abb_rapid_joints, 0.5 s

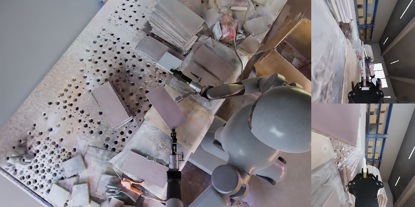R joints -1 27 -41 -111 -73 49 10, 478 -147 156, 99 -5 -14, 14 -1 99, 9. L joints -48 71 119 -102 -133 -8 -60, 281 149 116, 55 -84 -1, -6 -5 100, 9. Camera 339 255 1281, 10 -16 -98, -84 -54 0
T_ROB_R: MoveAbsJ [-0.7,26.7,-41.0,-110.8,-73.5,49.1,10.1], vmax, fine, tool0;
T_ROB_R: g_MoveTo 9.4;
T_ROB_L: MoveAbsJ [-47.5,71.3,118.7,-101.6,-132.8,-8.1,-59.8], vmax, fine, tool0;
T_ROB_L: g_MoveTo 9.5;

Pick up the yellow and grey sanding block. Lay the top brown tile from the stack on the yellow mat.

T_ROB_R: g_MoveTo 0.0;
T_ROB_L: MoveAbsJ [-48.1,78.6,136.1,-119.0,-139.2,-24.5,-61.4], vmax, fine, tool0;
T_ROB_L: g_MoveTo 0.0;
